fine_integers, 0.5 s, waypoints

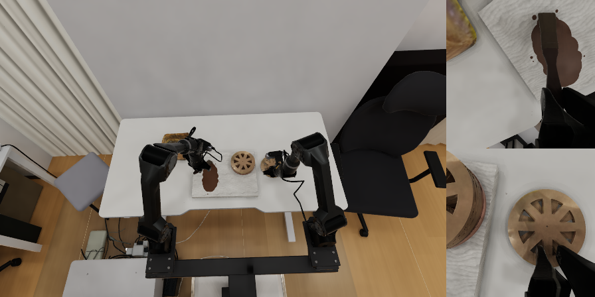R 332 -206 37, 42 5 -90, 10 -99 0, 22. L 317 175 127, -2 1 -100, -54 -84 0, 19. Camera -189 45 1166, 51 1 -86, -3 -100 -3
33183,-20550,3734,-30381,-1579,-6784,2174,31661,17508,12688,-30094,8905,348,1943

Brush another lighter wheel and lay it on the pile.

33453,-20715,2352,-30417,-1351,-6812,2132,31632,17503,12679,-30113,8884,360,0
